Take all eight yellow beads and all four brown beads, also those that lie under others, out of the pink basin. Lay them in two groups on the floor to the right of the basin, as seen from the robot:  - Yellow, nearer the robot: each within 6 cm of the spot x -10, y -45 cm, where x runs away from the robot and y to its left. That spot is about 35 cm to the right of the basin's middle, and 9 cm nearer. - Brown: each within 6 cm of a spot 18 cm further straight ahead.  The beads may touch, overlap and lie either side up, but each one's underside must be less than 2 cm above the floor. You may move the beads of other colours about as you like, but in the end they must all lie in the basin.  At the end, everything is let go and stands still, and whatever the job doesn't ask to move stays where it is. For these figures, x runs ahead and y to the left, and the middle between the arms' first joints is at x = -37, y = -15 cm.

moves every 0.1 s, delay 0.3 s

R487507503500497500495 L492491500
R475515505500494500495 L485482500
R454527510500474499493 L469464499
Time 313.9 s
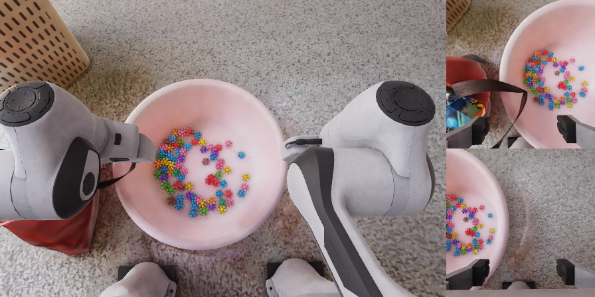C574 R555644286500600500600500503077e556558171 L438643284498600499600502501077e442557169

R438539512499456499493 L456450497
R434545513497442499493 L446439496
R437546513496436498493 L442433495
R445544513496433497493 L448439494
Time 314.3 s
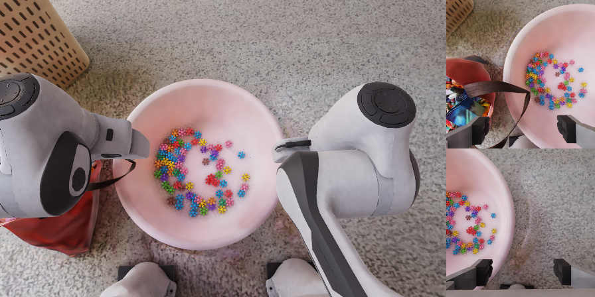C574 R548646288502600502599498516064e557557173 L434638285498600500600502502077e442558169

R451541514496432497493 L454446495
R455539515497432496493 L467461496
R456538516497432496493 L475473497
R456540516497432497500 L485486498497501501500
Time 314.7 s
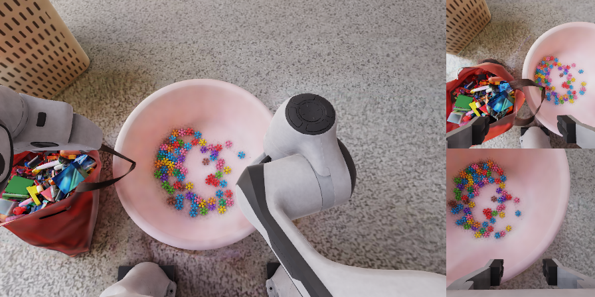C574 R527659290502600503562497578053e559553188 L416617285499600501600501502077e442559167

R455542516496432497496 L491495498497502501500
R453547517496432498493 L494501499497502501500
R450552518497432498500 L495502499497502501500
R443561519497443499500 L495503499497501501500
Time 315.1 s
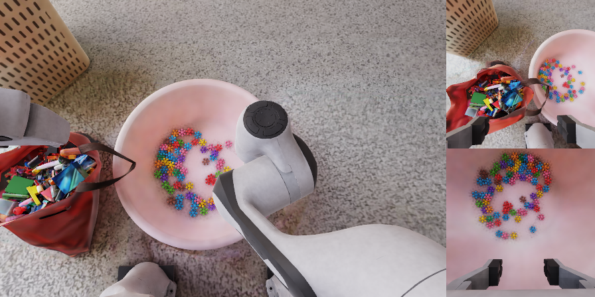C574 R516667292502600503505497600042e556551201 L412610284499600502600501502077e442559166

R437569520497454499495 L495503499497501501500
R440567519497472500495 L495502500
R445562517497485500500 L496502501
R459548514497493501500 L497501501
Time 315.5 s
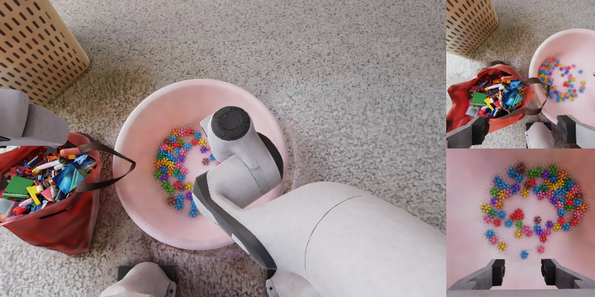C574 R499681296501600503438498579037e545553220 L411610284498600501600502502077e442559167

R471535511497497501500 L498500501
R483521508
R491511505
R495505503
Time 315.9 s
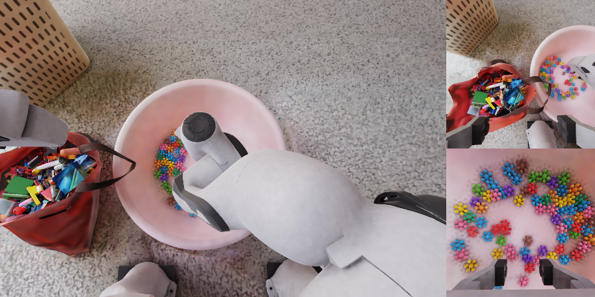C574 R486695298501600501429500571037e534559234 L410611284498600500600502501077e442558167

R497504501
R497504500
R497504500
R497504500
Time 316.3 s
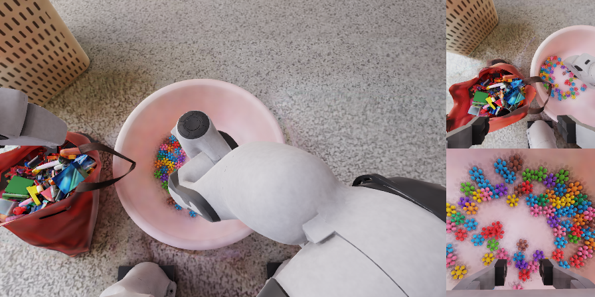C574 R484698300501600500429500570037e531562238 L410611284498600499600502501077e442558168

R498504500
R498504500
R499503500
R499502501
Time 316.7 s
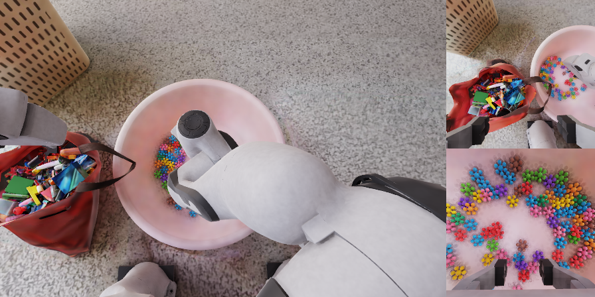C574 R484698300500600500429500570037e531562238 L410611284498600499600502501077e442558168

hold
hold
hold
hold
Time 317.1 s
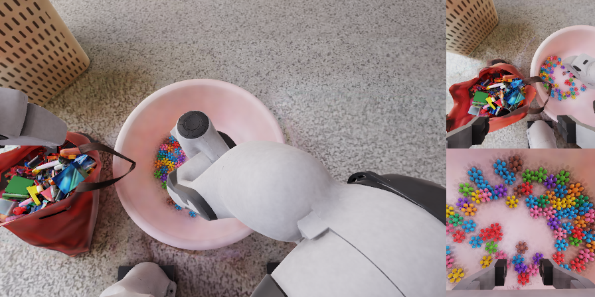C574 R483699300500600499429500570037e530563239 L410611284498600499600502501077e442558168

hold
R502507501
R503515502
R504529502
R504541502
R503543502
R502541502
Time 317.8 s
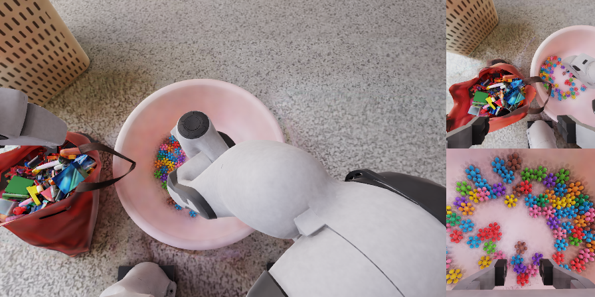C574 R483700300500600500429500570037e529564240 L410611284498600499600502501077e442558168

R500532503
R499523504
R499514504
R500509504
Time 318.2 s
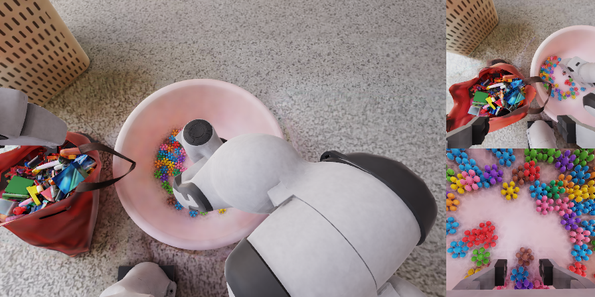C574 R484712300500600499429500570037e525569247 L410611284498600499600502501077e442558168

R500505503
R500504502
R500502502
R500501501
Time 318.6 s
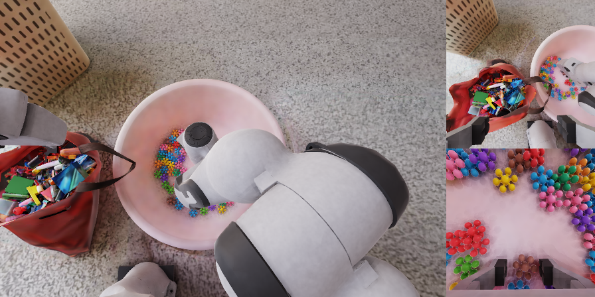C574 R484717300500600499429500571037e523573250 L410611284498600499600502501077e442558168

R500501501
hold
hold
hold
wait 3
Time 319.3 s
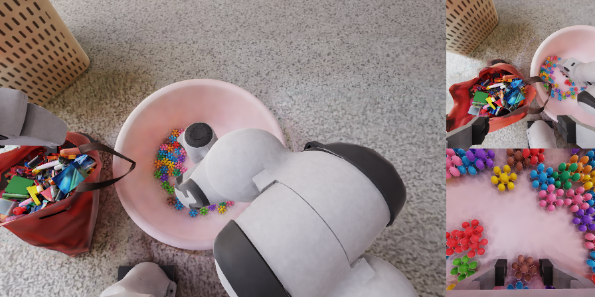C574 R484718300500600499429500570037e522573251 L410611284498600499600502501077e442558168

hold
hold
hold
hold
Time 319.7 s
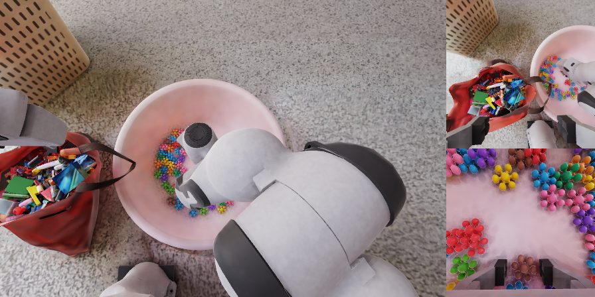C574 R484718300500600500428500569037e522573251 L410611284498600499600502501077e442558168

hold
R501500501500501500495
R501499501500501500495
R501499500500500500493
R501499499500500500493
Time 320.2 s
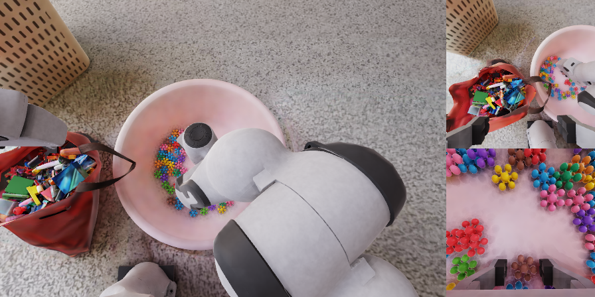C574 R484718301500600500428500570034e522573251 L410611284498600499600502501077e442558168

R501492499500500500495
R501485499500500500493
R502469499500500500495
R503453498499500501495
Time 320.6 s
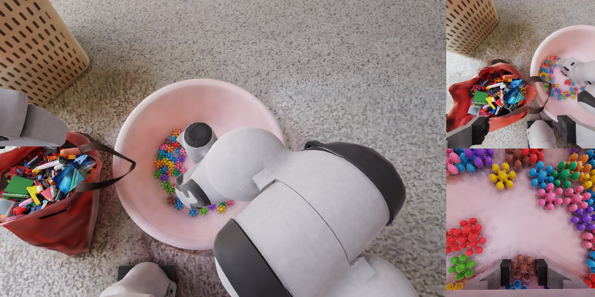C574 R484718301500600500429500570026e523573251 L410611284498600499600502501077e442558168

R520435499498503502506
R537423498497507502500
R558420497497513503500
R570423493497517503500
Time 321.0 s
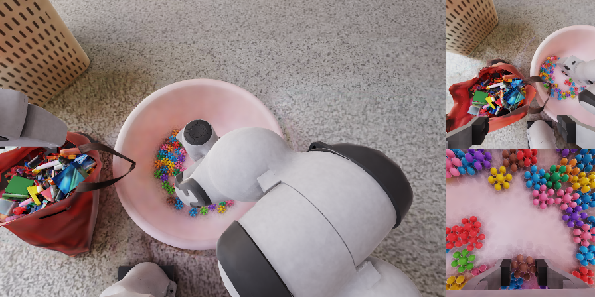C574 R483712303499600500430499571026e526570248 L410611284498600499600502501077e442558168

R575428488498520502500
R574433486498522501500
R572436485499522500500
R569437486499523499500
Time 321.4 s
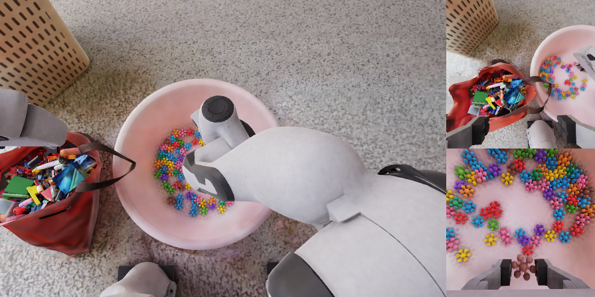C574 R498695309498600500441499580026e537561239 L410611284498600499600502501077e442558168

R557446485500518499500
R547454485500513499500
R528470482500507499500
R513483481499503500500
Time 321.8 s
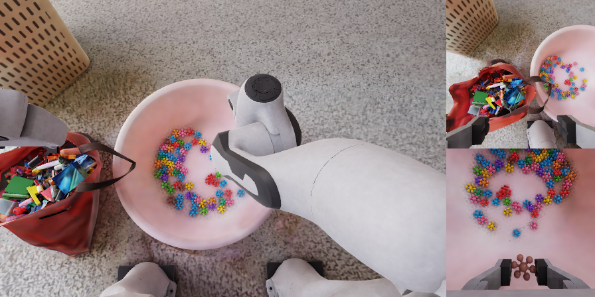C574 R520678312499600500461500592026e548554225 L410611284498600499600502501077e442558168

R503492480
R499495481
R499495482
R499495483
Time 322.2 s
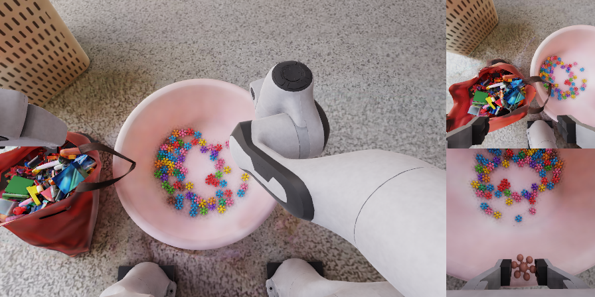C574 R529670312500600502469499595026e552552217 L410611284498600499600502501077e442558168

R499494485
R498493488
R497494492
R497496496
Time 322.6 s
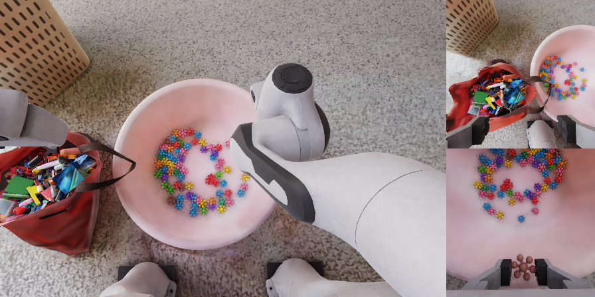C574 R530670310501600500469500595026e553552216 L410611284498600499600502501077e442558168

R498499499
R499501502
R499502503
R499503503
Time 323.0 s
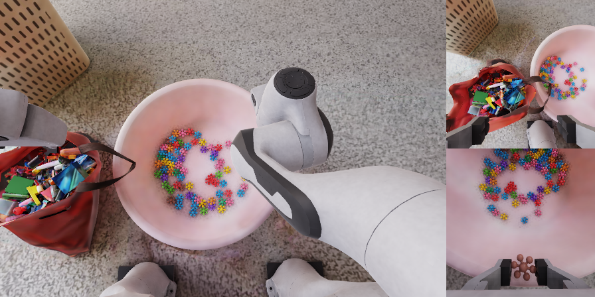C574 R529668307500600500468500595026e554551212 L410611284498600499600502501077e442558168

R499503503
R499503503
R499503503
R499503503
R499503503
R499502503
R499501503
R499500504
R499500504
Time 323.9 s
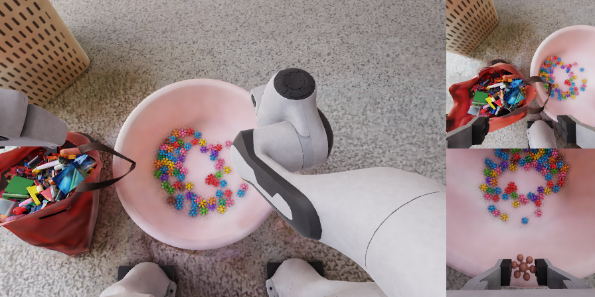C574 R529669307500600500468500595026e554551212 L410611284498600500600502501077e442558168

R500499503
R500500501
hold
hold
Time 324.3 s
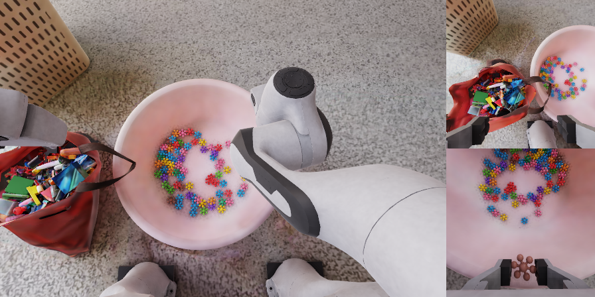C574 R529669308500600500469500595026e554551213 L410611284498600500600502501077e442558168

hold
R514494501
R528487503
R554488506498502501500
R576490508497503502500
R587505507496505503500
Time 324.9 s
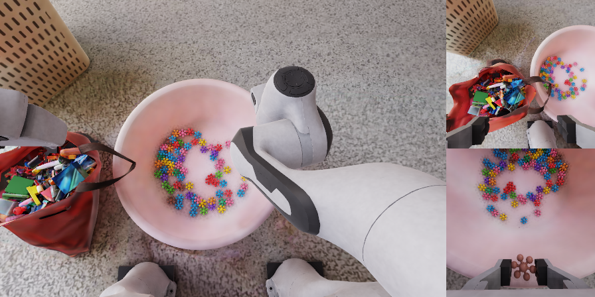C574 R530669308500600500469500595026e554551213 L410611284498600500600502501077e442558168

R588520506496506504500
R570547504495506505500
R553569506494506505500
R534586508495505504500
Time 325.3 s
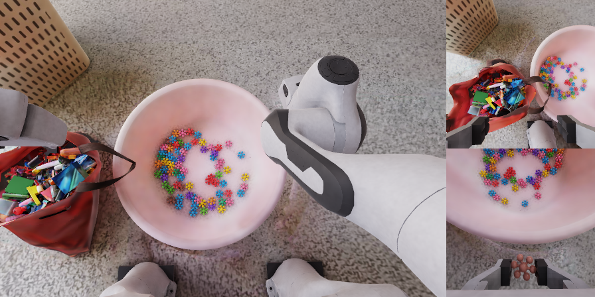C574 R553668312497600497476502597026e557552217 L410611284498600500600502501077e442558168

R524596508495504502500
R516591508496501501500
R511581507
R507562507
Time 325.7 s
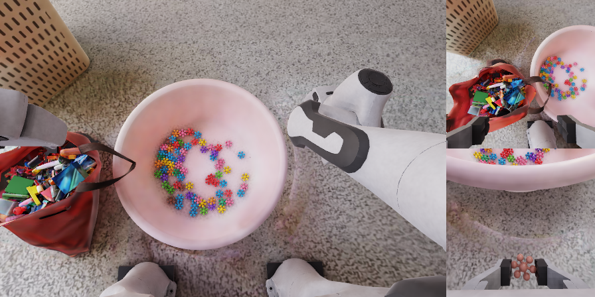C574 R566685312490599494483504598026e557555229 L410611284498600500600502501077e442558168

R505546507
R503529506
R502518506
R502509505
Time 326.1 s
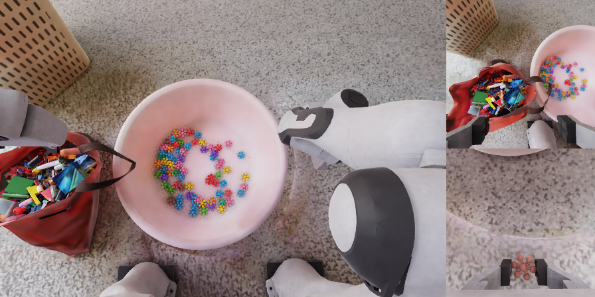C574 R569709312491599490485509598026e554565251 L410611284498600500600502501077e442558168

R502505504
R502502503502499501514
R501501502502499501508
R501490502
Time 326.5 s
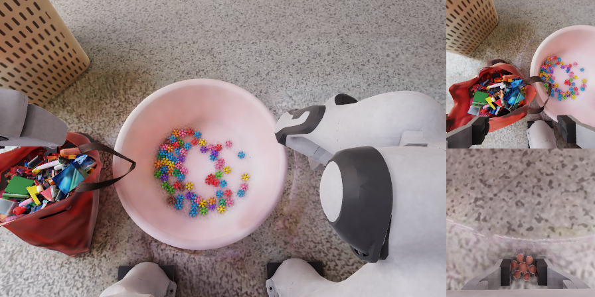C574 R569716313491599489485509598026e555570257 L410611284498600500600502501077e442558168

R501480502502498501495
R500458501502499501508
R499436499502500500500
R495413496502501499500
